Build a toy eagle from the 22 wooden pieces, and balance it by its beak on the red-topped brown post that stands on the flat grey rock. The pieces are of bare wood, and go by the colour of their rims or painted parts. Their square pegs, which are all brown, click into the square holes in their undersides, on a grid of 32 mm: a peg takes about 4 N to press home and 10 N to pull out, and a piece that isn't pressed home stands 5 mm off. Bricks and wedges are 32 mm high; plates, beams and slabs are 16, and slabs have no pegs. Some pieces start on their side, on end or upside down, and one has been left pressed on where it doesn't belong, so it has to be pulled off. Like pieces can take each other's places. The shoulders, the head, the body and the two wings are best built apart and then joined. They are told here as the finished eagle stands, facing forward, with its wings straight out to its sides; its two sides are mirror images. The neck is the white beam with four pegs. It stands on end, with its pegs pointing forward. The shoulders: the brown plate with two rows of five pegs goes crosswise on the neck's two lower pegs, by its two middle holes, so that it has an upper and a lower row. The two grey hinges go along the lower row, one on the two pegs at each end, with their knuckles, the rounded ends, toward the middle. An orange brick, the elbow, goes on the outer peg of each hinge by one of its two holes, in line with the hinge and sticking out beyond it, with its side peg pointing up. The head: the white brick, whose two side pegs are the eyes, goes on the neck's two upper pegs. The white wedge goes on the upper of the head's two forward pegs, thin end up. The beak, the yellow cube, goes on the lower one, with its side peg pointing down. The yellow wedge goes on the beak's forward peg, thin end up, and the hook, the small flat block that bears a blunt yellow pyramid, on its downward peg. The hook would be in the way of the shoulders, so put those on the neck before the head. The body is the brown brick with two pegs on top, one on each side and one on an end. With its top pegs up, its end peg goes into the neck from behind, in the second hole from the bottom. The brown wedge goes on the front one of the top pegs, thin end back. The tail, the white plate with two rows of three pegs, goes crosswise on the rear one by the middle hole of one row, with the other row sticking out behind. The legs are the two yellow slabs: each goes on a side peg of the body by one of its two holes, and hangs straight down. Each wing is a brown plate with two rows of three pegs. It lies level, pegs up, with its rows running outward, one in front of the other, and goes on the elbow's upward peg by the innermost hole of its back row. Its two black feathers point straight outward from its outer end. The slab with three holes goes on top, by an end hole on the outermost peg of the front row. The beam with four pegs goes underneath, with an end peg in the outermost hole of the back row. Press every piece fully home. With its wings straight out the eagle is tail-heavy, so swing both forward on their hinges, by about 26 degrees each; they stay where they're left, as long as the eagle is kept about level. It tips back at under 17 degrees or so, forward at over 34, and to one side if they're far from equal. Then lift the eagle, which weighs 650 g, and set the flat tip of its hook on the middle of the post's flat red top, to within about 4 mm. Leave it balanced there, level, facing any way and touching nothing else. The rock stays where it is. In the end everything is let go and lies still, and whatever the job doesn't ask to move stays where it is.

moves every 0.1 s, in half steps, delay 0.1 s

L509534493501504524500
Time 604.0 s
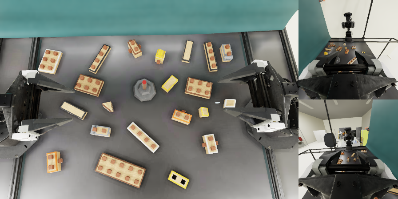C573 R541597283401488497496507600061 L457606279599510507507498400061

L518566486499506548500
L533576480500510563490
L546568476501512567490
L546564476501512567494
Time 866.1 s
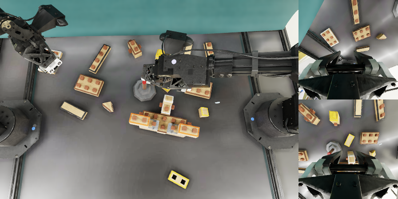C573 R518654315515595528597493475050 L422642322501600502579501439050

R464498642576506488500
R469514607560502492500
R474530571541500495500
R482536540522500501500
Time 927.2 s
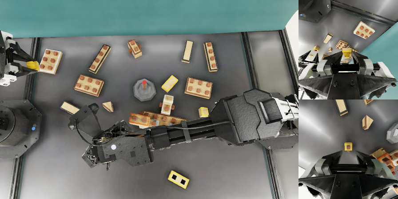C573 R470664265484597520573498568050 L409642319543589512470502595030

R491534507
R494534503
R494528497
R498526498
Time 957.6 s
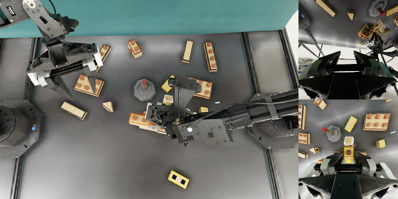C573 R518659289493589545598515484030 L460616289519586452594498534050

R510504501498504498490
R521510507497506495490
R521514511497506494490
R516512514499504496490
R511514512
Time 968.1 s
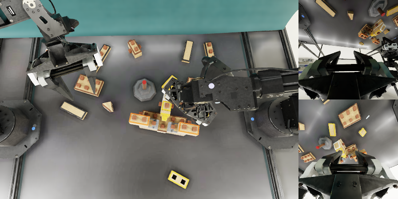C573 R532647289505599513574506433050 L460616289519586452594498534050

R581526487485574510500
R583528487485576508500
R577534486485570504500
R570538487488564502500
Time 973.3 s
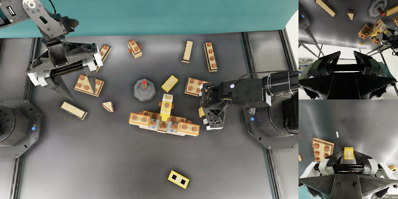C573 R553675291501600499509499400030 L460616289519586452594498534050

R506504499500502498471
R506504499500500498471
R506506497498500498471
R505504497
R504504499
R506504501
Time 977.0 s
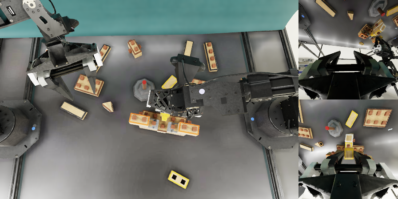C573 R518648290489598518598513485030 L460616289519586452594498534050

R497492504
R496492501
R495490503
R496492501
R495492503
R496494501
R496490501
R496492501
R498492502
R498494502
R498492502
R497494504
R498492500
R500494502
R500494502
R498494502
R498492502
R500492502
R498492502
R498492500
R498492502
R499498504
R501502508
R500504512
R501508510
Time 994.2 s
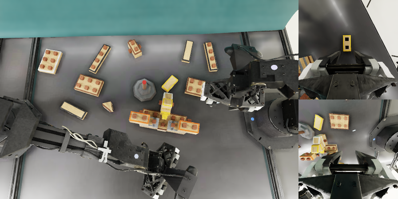C573 R557642290502600501598498483050 L521671238543588478456499410050

L517506492
L513502494
L511498493
L509494493
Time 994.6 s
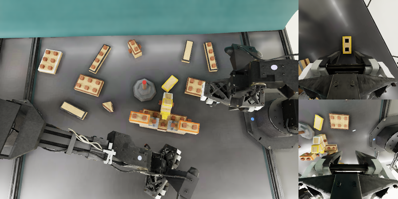C573 R557642290502600501598498483050 L522673237543588478456499410050

L507492495
L509488495
L503492494
L507486495
L505488497
L505488495
L506490499
L506490497
L506490497
L507488495
L505490497
L505490497
L505490497
L504490499
L503494496
L506488497
L505490497
L505488495
L502490498
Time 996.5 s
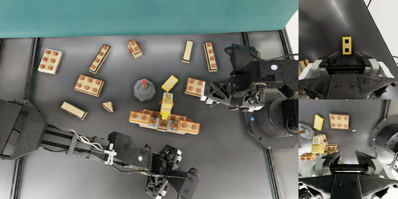C573 R557642290502600501598498483050 L523674236543587477455499410050

L504490501
L506490499
L504490499
L504490501
L504492501
L502494500
L502494500
L504494501
L502496502500500498460
L502494500500500498460
L502496500500500498463
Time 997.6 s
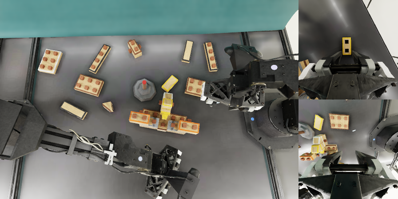C573 R557642290502600501598498483050 L523673236544587477456499410030

L502496502500500498470
L502496502500500498470
L500498502500500500470
L500494502
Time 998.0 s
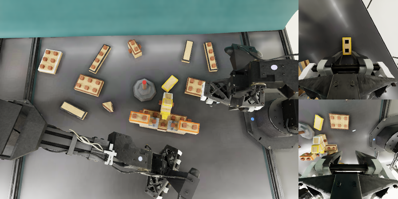C573 R557642290502600501598498483050 L523673236544587477456499410030

L500494502
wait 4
L502496502
L502494500
hold
hold
L501496504
hold
L502496502
L502496502
L502494502
L502496502
L502496502
L502496502
hold
L502496502
hold
L502496502
hold
L502496502
hold
L504460501501504492490
L506426499504508488490
L515386492511522465490
L520366489517534448490
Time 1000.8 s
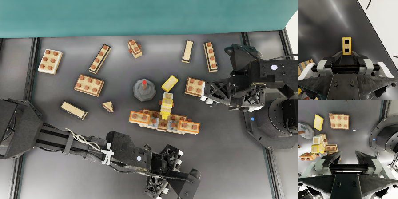C573 R557642290502600501598498483051 L525665236549584477451505413030

L520368487523538435490
L514380484523536433490
L505396495529528435490
L495408505533522438490
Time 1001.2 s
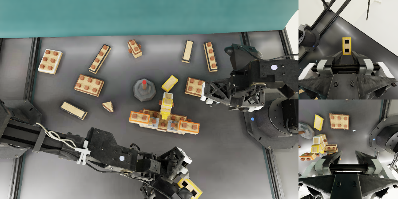C573 R557642290502600501598498483051 L528646234570567474440536429030

R477508505506498513500 L491412521539514439490
R452516510510496528500 L490416529543508439490
R416522509517492551500 L480424542550500444490
R394522506519486567500 L469430550551492448490
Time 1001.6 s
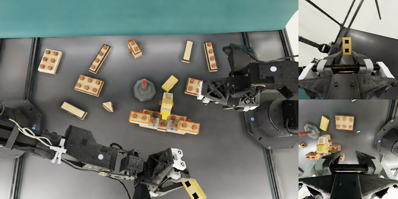C573 R550644292487599507598514484051 L527629238590539481456578456030

R384506490518478577500 L456434553549488450490
R386490476513474581500 L452430556553486451490
R401472454507470580500 L448446554554484457490
R416464438502464577500 L447462551552482461490
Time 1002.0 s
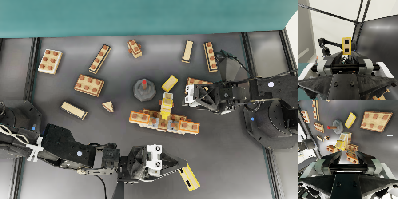C573 R532645290448584511585553496051 L521618246598517495482596480030

R437450417496458574500 L460512529534486476490
R450440404492458572500 L473546508518492486490
R475428390486454571500 L485564494506498497490
R496426380483448568500 L492570485
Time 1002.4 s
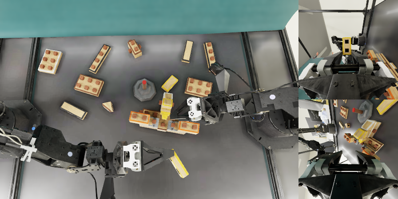C573 R521636277415553494552585509051 L515617251600501504499600499030

R526424370477442564500 L494560487
R548424369476440559500 L496550487
R555448390475446549500 L495542489
R554478415479454537500 L497538495
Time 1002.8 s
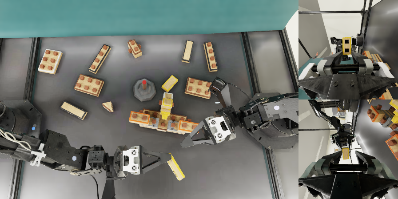C573 R525623257409516461514599507051 L514623250600500504500600499030

R523508451485474520500 L497530495
R495520475493488509500 L496526499
R481522489 L496526497
R481516493 L496524497
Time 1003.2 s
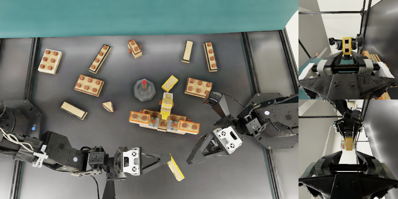C573 R528624249415502447502600500051 L514624249600500504500600499030

R480508495 L496522499
R482500496 L496526497
R484500496 L496526497
R488498496 L496526497
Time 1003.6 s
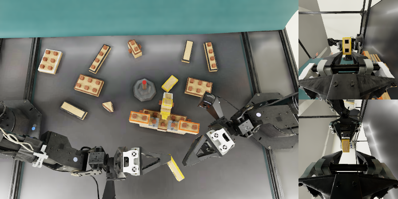C573 R525628248416503446503600500051 L514624249600500504500600499030

R492494497 L496524497
R497490495 L496524497
R496492497 L496524497
R494492497 L496528497
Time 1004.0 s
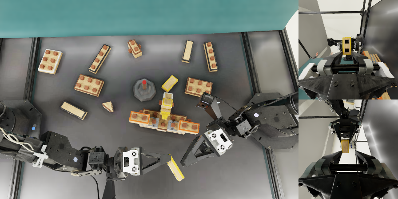C573 R524628248416502446503600500051 L514624249600500504500600499030

R496490497 L497522495
R496490497 L496522497
R498490498 L496520499
R496492497 L498516500
R494490499 L498516498
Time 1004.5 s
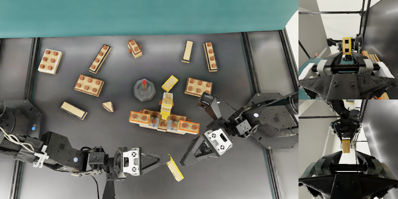C573 R524628248416502446503600500051 L514625249600501504499600499030

R496490497 L498516500
R496492497 L498514500
R496492497 L497518495
R496492499 L498514498
R498492498 L498514500
R498492498 L498516500
R499492496 L498516500
R498494498 L498516500
R496492497 L498518498
R498492498 L498514500
R498490498 L498514498
R496492497 L498514500
R498494498 L498514498
R499492496 L498514500
R496490497 L498516502
R496492499 L498510500
R498492500 L498510498
R496492497 L498508498
R498492498 L498510500
R483488492501502506500 L498508498
R469484488503504508500 L498510498
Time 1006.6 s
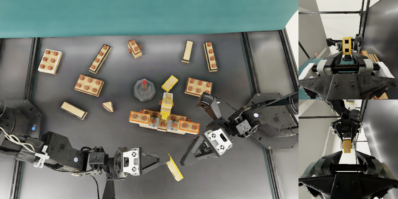C573 R523628248415502447502600500051 L514626249600501504499600499030

R466486481501502508500 L498508500
R470486482499500506500 L498510498
R478490485 L500508500
R482490485 L499508496
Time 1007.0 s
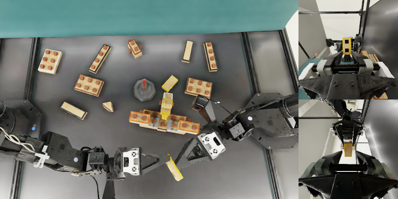C573 R519627246415501448501600501051 L514626249600501504499600499030

R485492490 L498508500
R491494491 L498510498
R493492491 L498508500
R497492492 L498508498
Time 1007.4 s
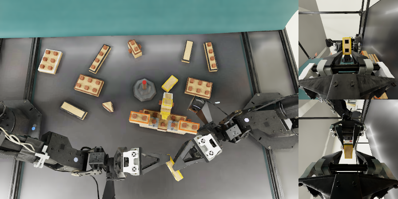C573 R517627245415501448501600500051 L514626249600501504499600499030

R497492494 L498510500
R499492496 L498510500
R499492496
R499492494 L500506500
R499492494 L500506498
R499490494 L500506498
R497490495 L500504500
R499494496 L500504498
R499492496 L500506500
R499490496 L500504498
R499492494 L500504498
R499492496
R499490494 L500506500
R499492494
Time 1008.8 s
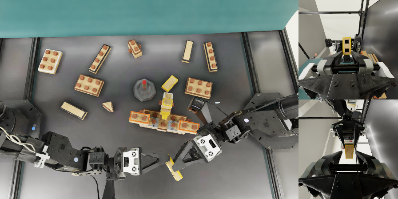C573 R517627245414501448501600500051 L514627249600502504498600499030

R499494494
R499492492
R499492494
R499490494
R499490494
R499492494
R499490494
R499492494
R499490494
R497490490
R496490487
R498490488
R499490490
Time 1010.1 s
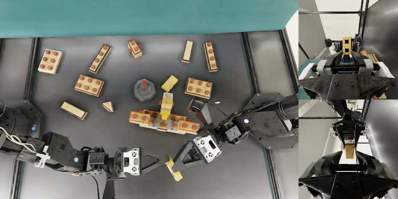C573 R517627245415501448501600500051 L514627249600502504498600499030

R499492494501500504460
R499492496501500504460
R499492494501500504464
R499488496499500506471
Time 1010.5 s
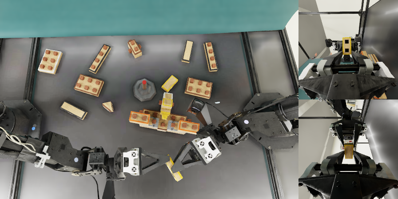C573 R517627244414502448501600501030 L514627249600501504499600499030

R499488494499498506471
R499488496499500506471
R499486496
R499486496
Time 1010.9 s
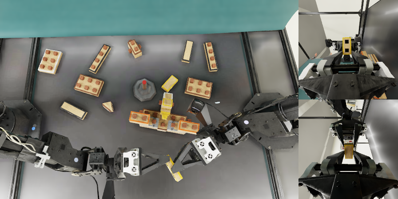C573 R517627244414501448501600501030 L514627249600502504498600499030

R499488496
R499486496
R499488496
R499486496
R499486496
R498488498
R499486496
R501488496
R499488496
R499488496
R498488498
R499486496
R498488498
R501488496
R499486496
R499486496
R501488496
R499486496
R499486496
R498486498
R501488496
R501486496
R499486496
R501486496
R499486496499498506490
R499486496
R499486496
R499484496499498506490 L498500500500500500521
R499484496499498506490 L500500500500500500521
R499486496 L501496496500500500517
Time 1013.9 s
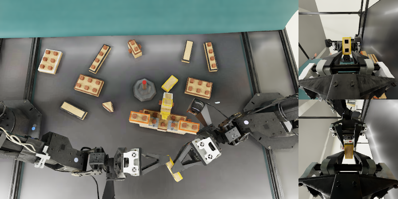C573 R517627244414502448501600502030 L514627249600502504498600499040

R499486496 L500496500
R498486498 L499496496
R499486496 L500494498
R498486498 L501492496
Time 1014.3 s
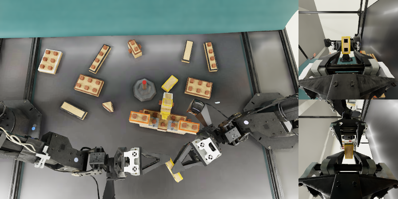C573 R517627244415502448501600502030 L514628249600504504497600499050

R498488498 L473484494
R498486498 L446478497
R498486498 L452454485488506500500
R498488498 L473432476471510502500
R515478478497494506490 L517452476447512515500
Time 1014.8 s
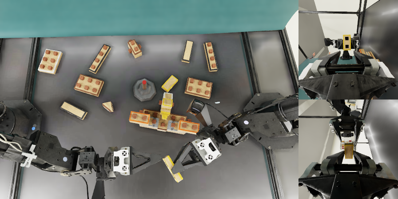C573 R517627244415502448501600502030 L508625249600506503494600495050

R534474460497488506490 L551478479434512523500
R570466431497476506490 L548480488456508514500
R599468411498468502490 L530482502481502504500
R618472407498462502490 L512486500
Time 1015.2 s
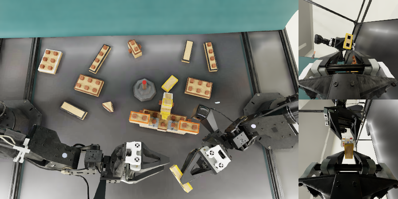C573 R523624236419500441499600501030 L512623246598518495481592465050

R627474412500460502490 L508484497
R623488430500464500490 L508486497
R617496439500466500490 L508482497
R571518469500478500490 L534492499474500511500
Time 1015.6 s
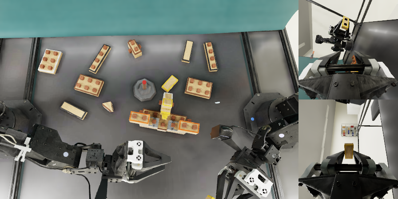C573 R544620222435499424498600500030 L513624246598519494480591465050

R532532488500488500490 L560506504446498525500
R503534505 L576500520437494530500
R497530508 L580494537441492530500
R497522508 L572490550450486527500
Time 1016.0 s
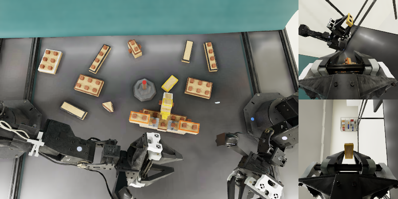C573 R550625219441499419499600500030 L523626248593534487466567434050

R497518506 L567492560456482528500
R497516506 L539512552457476534500
R497512506 L515526538456474540500
R501508504 L508524558466468540500
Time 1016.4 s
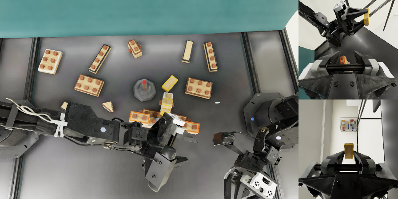C573 R550627220441499419499600500030 L529632257584553488466534412050

R501506504 L519512583471460536500
R502502502 L521500610469448532500
L515502623469440534500
R502502502 L505498624471436532500
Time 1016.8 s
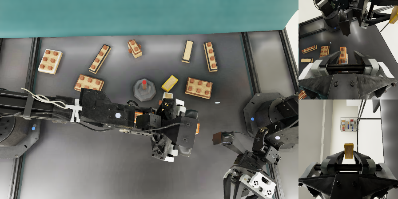C573 R550627220441499419499600500030 L531638272569572498491506401050

R502502502 L499494625476434529500
R504504503 L489490626480430526500
R502502502 L482484631485428524500
R502504502 L474480630489426521500
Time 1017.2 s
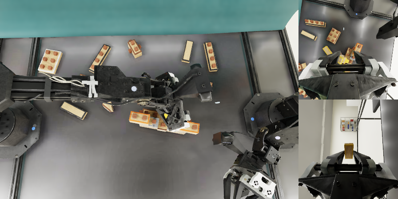C573 R550627220441499419499600500030 L528640291553584511530493405050

L468476629494424517500
R502502502 L460470628496422514500
L455466625498420512500
R501504504 L447462620503420508500
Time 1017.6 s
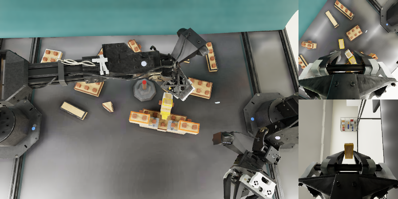C573 R550627220441499419499600500030 L521640312531592526573494432050

R502504502 L444460615507420507500
R502502502 L436458610509420505500
L433452606512420504500
R502504502 L428454597514420504500
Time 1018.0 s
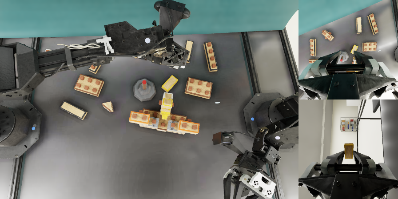C573 R550627220441499419499600500030 L510637330508593537597500477050

R504504503 L425452591516420502500
L424476584518420500500
L421502578522420501500
L444552555518442502500
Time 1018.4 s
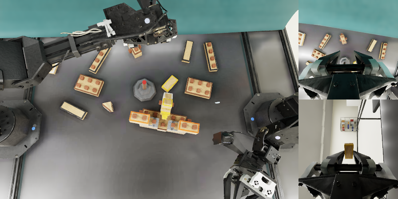C573 R550627220441499419499600500030 L497634344485590542596502529050

L463594533512464502500
L482616516508486503500
L493612507506498503500
L497586504
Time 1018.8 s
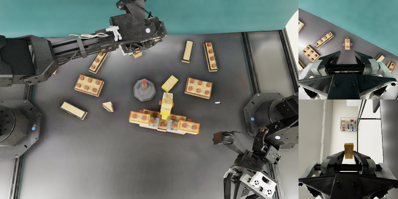C573 R550627220441499419499600500030 L491652349475587542587501550050

L501564504
L501540504
L501522504
L499514504
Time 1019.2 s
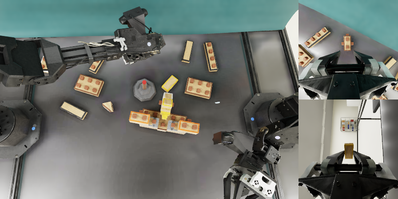C573 R550627220441499420499600500030 L491665349475587542587501550050

L499506504
L499500506
L501494506
L501488504
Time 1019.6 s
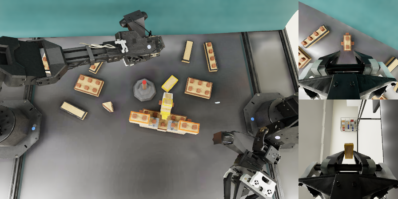C573 R550627220441499420499600500030 L491667349475587543587501550050

L501486504
L501486504
L502488502
L503488505
L501488504
L501488504
L502488502
L502488502
L501486504
L502486502
L504488503
L501486506
L501488504
L501486504
L501486504
L503484505
L502488502
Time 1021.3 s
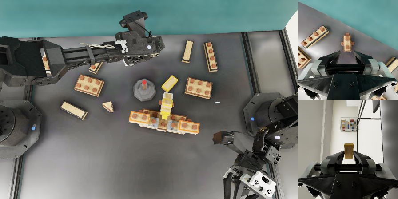C573 R550627220441499420499600500030 L491667349474586543587501550050

L502490500
L502490500
L503494496
L502492498
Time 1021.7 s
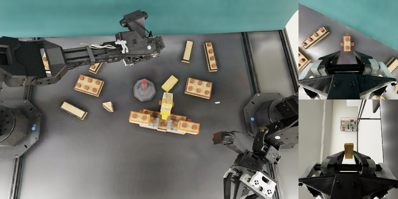C573 R550627220441499420499600500030 L491667349474586544587501549050

L504490499
L504492499
L502494498
L502492500
L502506502
L501518504501498496500
L499524504
L497526506
L495524507
L493524507
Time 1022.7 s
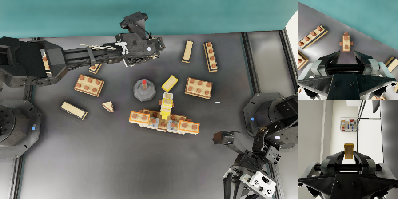C573 R550627220441499420499600500030 L492669349476586545587499549050

L493520509
L491518507
L493516507
L491514507
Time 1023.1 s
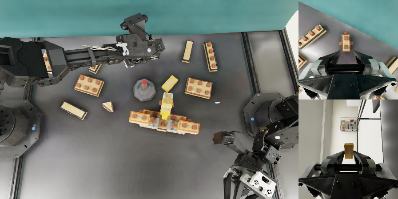C573 R550627220441499420499600500030 L492670349476586545588499548050

L491514507500498502460
L491512505500498502460
L493510507500498502464
L493512507498498502471
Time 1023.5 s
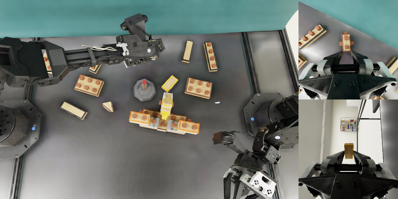C573 R550627220441499420499600500030 L491670349476586545587499548030

L493512505498498502471
L493512507498498502471
L493512505
L493512507
L493512507
L493512507
L493512505
L493512505
L493510507
L493510505
L493510507
L493510507
L493512505
L493512507
L494512503
L493510505
L495510507
L493510505
L493510505
L493512507
L493510507
L491512507
L495508505
L493510505
L493510507
L493512507
L493512505
R486504498513504508490 L492476501
R470508498524508515490 L493442495
R446508495545510528490 L498384484
